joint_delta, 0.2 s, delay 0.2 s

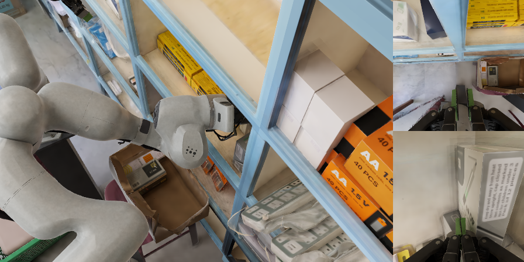R joints -69 -71 101 -152 30 203 56, 577 -175 174, 93 -32 -16, -33 -95 -1, 0. L joints 0 -88 -3 -165 -1 99 -6, 225 301 262, 37 4 -93, 11 -99 0, 17. Camera 98 -555 1050, 24 43 -87, 87 -49 0

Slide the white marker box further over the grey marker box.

R463539494477443559502500 L500500500500500500500501
